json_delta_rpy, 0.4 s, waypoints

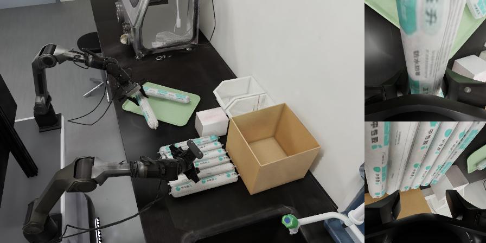R 572 -236 143, 53 55 -65, -35 83 42, 67. L 465 187 141, 48 -22 -85, 88 8 47, 40. Camera 336 -886 1039, 21 68 -70, 96 -29 0

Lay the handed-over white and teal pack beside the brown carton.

{"right": {"position": {"x": -41.2, "y": 61.1, "z": 21.9}, "rotation": {"roll": -0.7, "pitch": -3.6, "yaw": 14.3}, "grip": 0.77}, "left": {"position": {"x": 6.8, "y": -19.9, "z": 44.4}, "rotation": {"roll": 4.4, "pitch": -12.3, "yaw": -7.2}, "grip": 0.30}}
